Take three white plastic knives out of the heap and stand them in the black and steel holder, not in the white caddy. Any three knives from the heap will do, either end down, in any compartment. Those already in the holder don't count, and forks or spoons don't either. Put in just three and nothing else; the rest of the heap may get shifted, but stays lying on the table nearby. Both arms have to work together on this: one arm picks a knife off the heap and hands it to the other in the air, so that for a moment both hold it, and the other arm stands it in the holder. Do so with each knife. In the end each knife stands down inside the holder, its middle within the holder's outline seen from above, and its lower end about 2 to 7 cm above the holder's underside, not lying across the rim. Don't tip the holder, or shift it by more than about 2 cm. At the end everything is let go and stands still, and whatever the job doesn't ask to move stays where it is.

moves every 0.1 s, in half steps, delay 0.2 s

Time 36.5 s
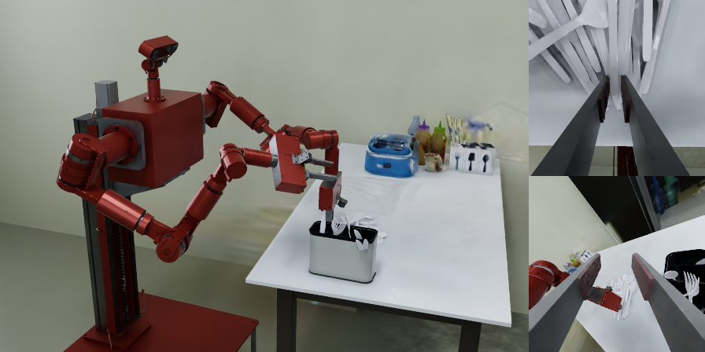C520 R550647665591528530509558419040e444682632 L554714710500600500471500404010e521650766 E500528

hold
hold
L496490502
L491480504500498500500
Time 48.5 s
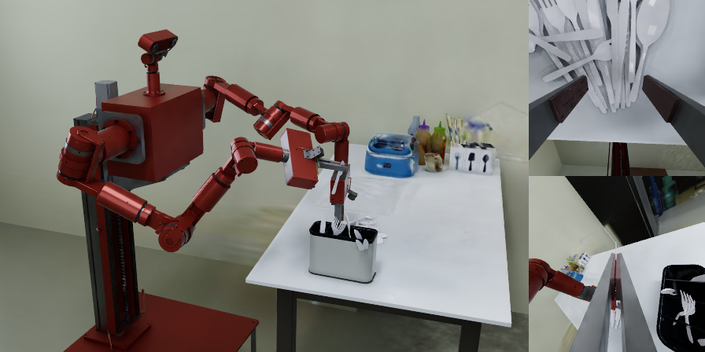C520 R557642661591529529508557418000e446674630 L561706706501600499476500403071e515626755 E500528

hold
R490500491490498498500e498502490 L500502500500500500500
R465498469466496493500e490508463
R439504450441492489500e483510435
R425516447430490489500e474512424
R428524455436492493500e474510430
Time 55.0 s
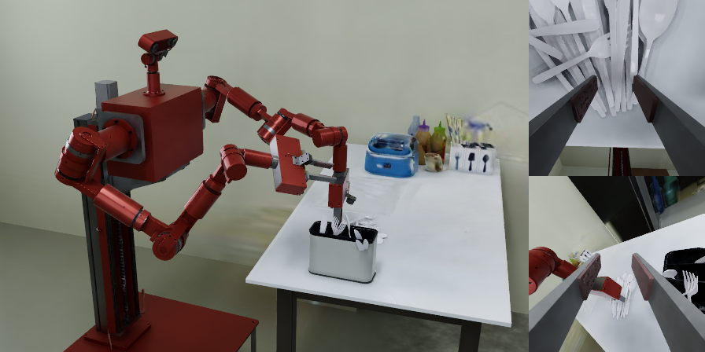C520 R550648664591528530509558419040e441680633 L560710706501600499475499403046e518634760 E500528

L501508502498498494468
L500508504500498496484
L500508504
L500508500
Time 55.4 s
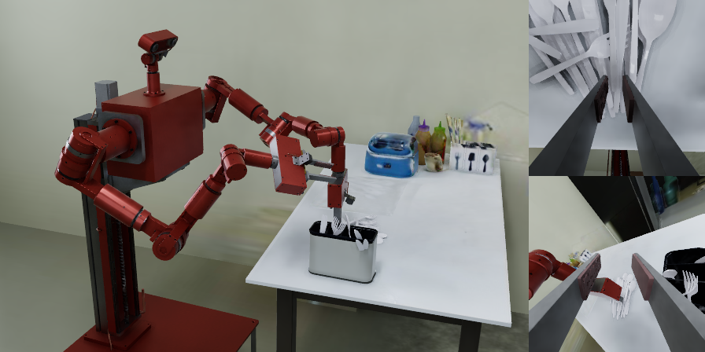C520 R550648664591528530509558419040e441680633 L560711706503600498476499403017e520638763 E500528

L500508500
L500508500e503512507
L500506500e503512507
L500506500e503510507
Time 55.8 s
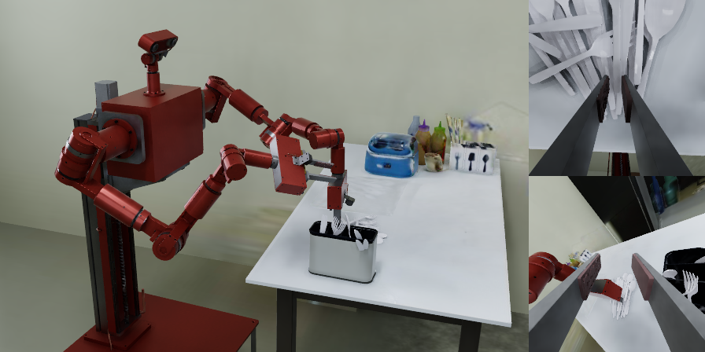C520 R550648664591528530509558419040e441680633 L560712707503600499476500403015e520639763 E500528

L500506500e503510507
L500506500e504510509
L500506500e503510507
L500500500
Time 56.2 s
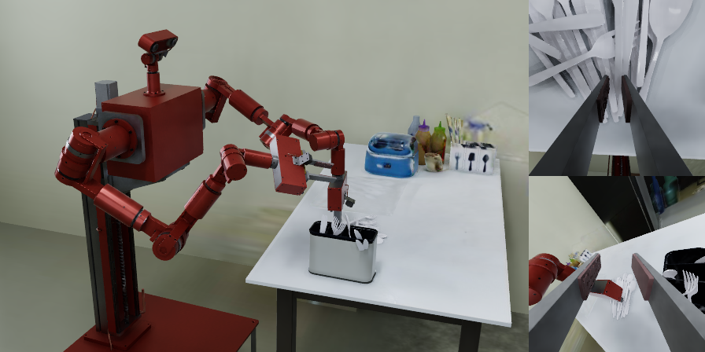C520 R550648664591528530509558419040e441680633 L561713707504600499476500403015e520640763 E500528

L500500500
hold
hold
L500502500500500500494
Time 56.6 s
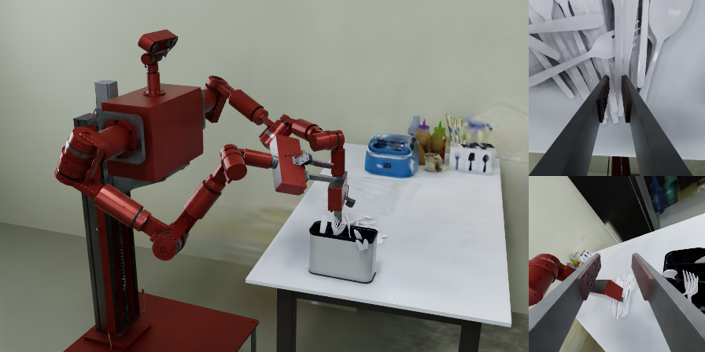C520 R550648664591528530509558419040e441680633 L561713707504600499476500403015e520640763 E500528

L500502500500500500494
hold
hold
hold
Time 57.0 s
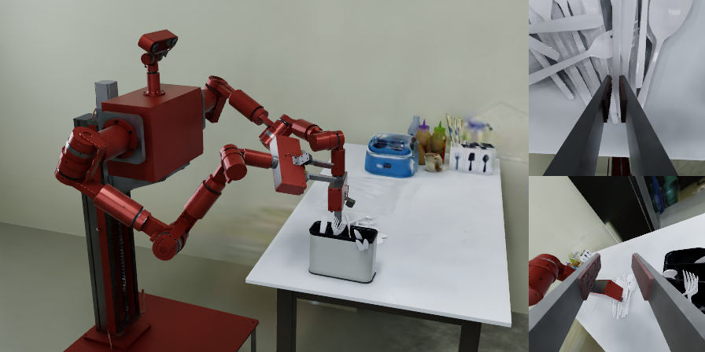C520 R550648664591528530509558419040e441680633 L561713707504600499476500403009e520640763 E500528

hold
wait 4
L500500500500500500509
L500500500500500500509
hold
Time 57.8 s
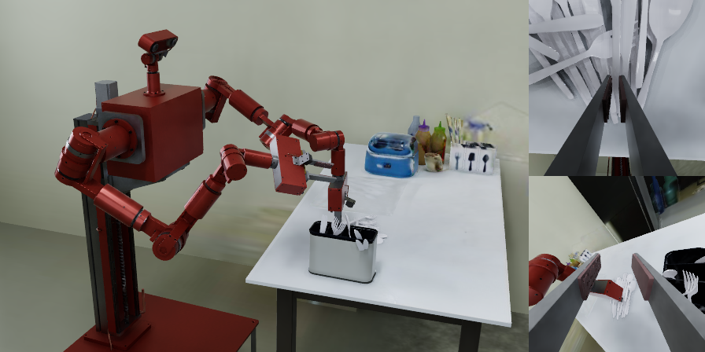C520 R550648664591528530509558419040e441680633 L561713707504600499476500403011e520640763 E500528

hold
hold
hold
hold
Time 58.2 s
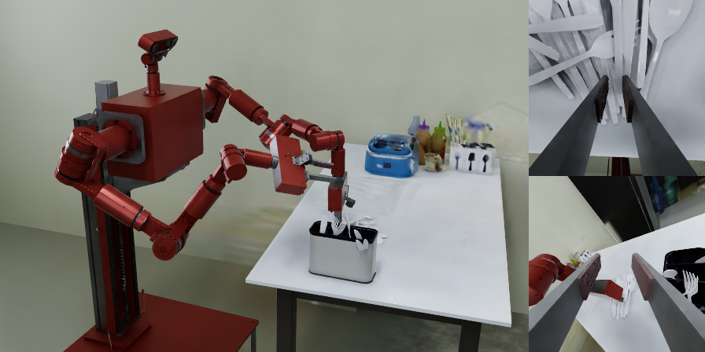C520 R550648664591528530509558419040e441680633 L561713707504600499476500403017e520640763 E500528

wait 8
L500492500
L500484500
L497490497500500500519
L495498493500500500519
L492502492500500500506
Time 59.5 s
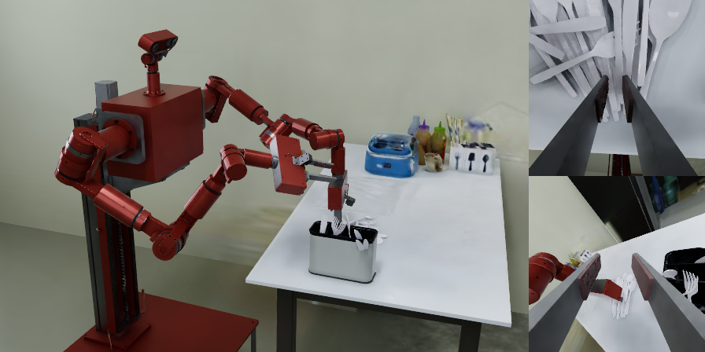C520 R550648664591528530509558419040e441680633 L561712708504600500476501403024e520640763 E500528

L492502492
L492502492
L493500494
L495500493
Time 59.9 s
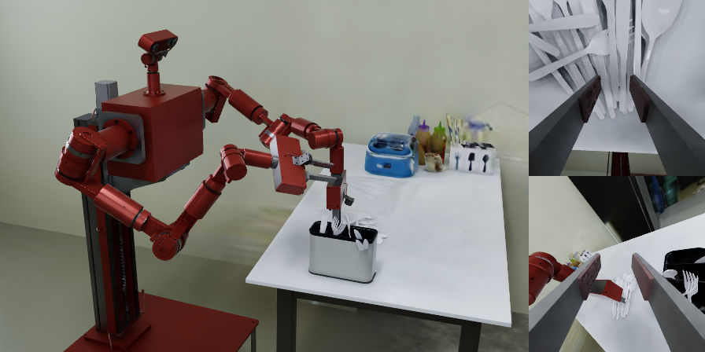C520 R550648664591528530509558419040e441680633 L560711706504600499476500403036e520639762 E500528

L495502493
L493500494
L496500495
L495502498
